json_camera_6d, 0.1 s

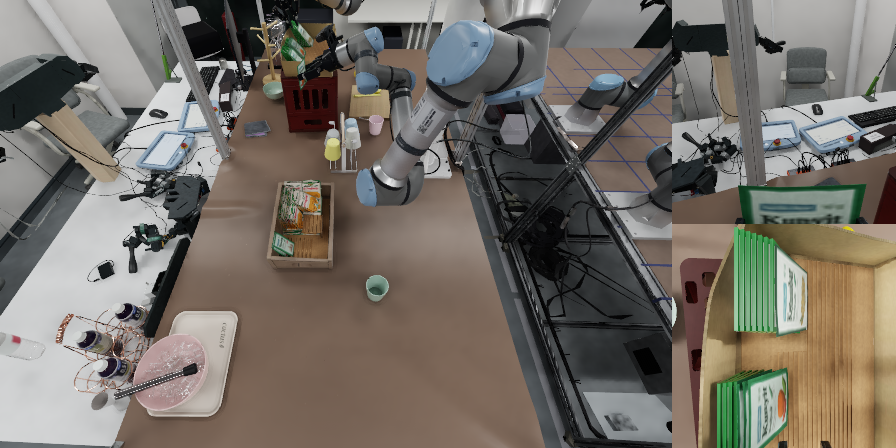R -196 -933 1341, 35 54 77, 94 -17 -31, 24. L -127 -584 1113, -84 7 54, 30 -77 56, 75. Camera 1013, -1 -57 -82
{"right": {"position": [-0.196, -0.933, 1.341], "rotation": [0.031, -0.824, 0.566, 0.936, -0.175, -0.306], "gripper": 0.024}, "left": {"position": [-0.127, -0.584, 1.113], "rotation": [-0.455, -0.635, -0.624, 0.302, -0.769, 0.563], "gripper": 0.075}}

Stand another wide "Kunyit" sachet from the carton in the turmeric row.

{"right": {"position": [-0.196, -0.933, 1.341], "rotation": [0.029, -0.823, 0.567, 0.936, -0.176, -0.304], "gripper": 0.024}, "left": {"position": [-0.112, -0.613, 1.104], "rotation": [-0.431, -0.618, -0.657, 0.301, -0.785, 0.541], "gripper": 0.049}}
